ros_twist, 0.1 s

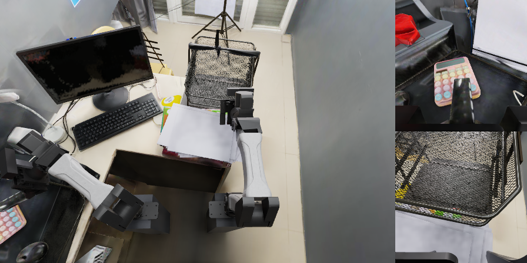R 334 -213 217, 73 0 -68, 0 -100 0, 74. L 37 506 250, -52 77 -37, 85 51 -13, 35. Camera -121 -48 984, 46 -2 -89, -2 -100 1

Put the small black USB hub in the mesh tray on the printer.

right_twist: {linear: {x: 0.000, y: 0.000, z: 0.000}, angular: {x: 0.00, y: 0.00, z: 0.00}}
right_gripper: {position: 0.074}
left_twist: {linear: {x: -0.139, y: -0.029, z: -0.018}, angular: {x: -0.01, y: -0.02, z: 0.28}}
left_gripper: {position: 0.000}
